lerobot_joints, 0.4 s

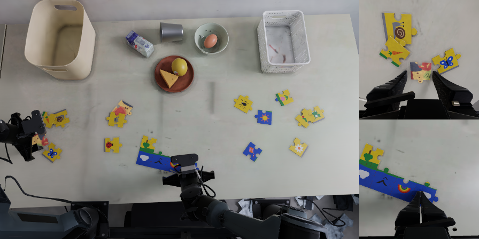R joints 76 106 -46 -40 32 103, 156 -20 16, 38 6 -92, 10 -99 -2, 0. L joints 38 113 -62 2 46 103, 264 507 21, 0 0 -100, -92 -40 0, 64. Camera 156 7 834, 21 -1 -98, -1 -100 0
{"right_j1.pos": 75.7, "right_j2.pos": 106.4, "right_j3.pos": -46.2, "right_j4.pos": -39.6, "right_j5.pos": 31.9, "right_j6.pos": 103.2, "right_grip.pos": 0, "left_j1.pos": 37.9, "left_j2.pos": 113.3, "left_j3.pos": -62.2, "left_j4.pos": 1.6, "left_j5.pos": 45.7, "left_j6.pos": 103.2, "left_grip.pos": 65}

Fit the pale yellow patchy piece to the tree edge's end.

{"right_j1.pos": 75.7, "right_j2.pos": 107.3, "right_j3.pos": -46.7, "right_j4.pos": -38.6, "right_j5.pos": 32.5, "right_j6.pos": 102.4, "right_grip.pos": 0, "left_j1.pos": 37.9, "left_j2.pos": 115.2, "left_j3.pos": -61.9, "left_j4.pos": 1.5, "left_j5.pos": 44.6, "left_j6.pos": 103.2, "left_grip.pos": 63}
